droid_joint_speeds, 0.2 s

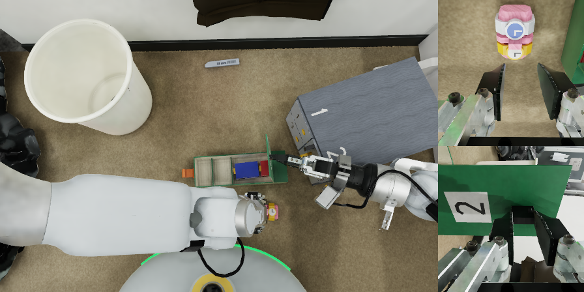R joints -38 46 -36 62 -80 32 53, 402 -76 241, 25 96 -14, -1 14 99, 22. L joints -1 -74 94 -87 122 -30 3, 285 -64 97, 1 -35 -94, 100 0 1, 35. Camera 306 1 860, 19 8 -98, 3 -100 -7

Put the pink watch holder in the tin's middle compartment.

[0.00, 0.00, 0.00, 0.00, 0.00, 0.00, 0.00, 0.91, 0.24, -0.21, 0.04, 0.45, 0.04, 0.15, -0.03, 0.68]
